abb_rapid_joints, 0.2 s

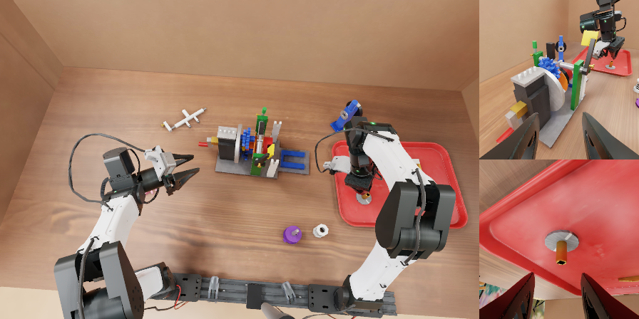R joints 1 116 85 -74 23 -60, 321 -315 77, -22 -40 -89, 89 -46 -2, 43. L joints 20 81 34 3 78 43, 310 195 182, 50 -86 -13, -86 -50 2, 40. Camera 36 57 868, 40 1 -92, 7 -100 2
T_ROB_R: MoveAbsJ [0.7,115.8,85.2,-73.7,23.4,-60.0], vmax, fine, tool0;
T_ROB_R: g_MoveTo 42.9;
T_ROB_L: MoveAbsJ [20.4,80.8,34.1,2.8,77.8,42.6], vmax, fine, tool0;
T_ROB_L: g_MoveTo 40.4;

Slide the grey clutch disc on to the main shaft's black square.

T_ROB_R: MoveAbsJ [1.2,116.5,85.7,-74.5,26.7,-59.1], vmax, fine, tool0;
T_ROB_R: g_MoveTo 43.9;
T_ROB_L: g_MoveTo 41.1;
